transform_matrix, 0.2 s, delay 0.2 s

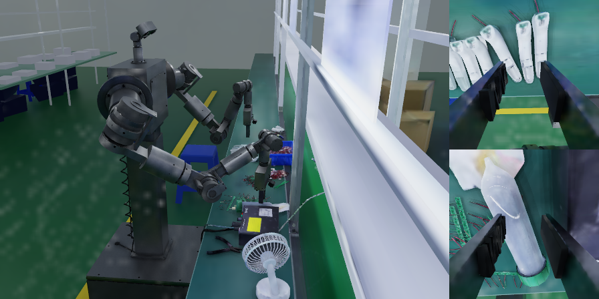R 515 -174 76, -2 4 -100, -17 -99 -4, 33. L 419 495 160, 2 0 -100, -2 -100 0, 31. Camera 513 -1777 891, -10 93 -34, 99 10 0
right matrix: 0.986 -0.166 -0.017 0.515 -0.165 -0.985 0.042 -0.174 -0.023 -0.038 -0.999 0.076; gripper: 0.033
left matrix: 0.999 -0.021 0.024 0.419 -0.021 -1.000 -0.005 0.495 0.024 0.004 -1.000 0.160; gripper: 0.031

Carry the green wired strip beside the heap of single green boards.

right matrix: 0.984 -0.171 0.059 0.503 -0.171 -0.985 -0.011 -0.066 0.060 0.001 -0.998 0.071
left matrix: 0.999 -0.021 0.024 0.419 -0.021 -1.000 -0.004 0.496 0.024 0.003 -1.000 0.160; gripper: 0.030
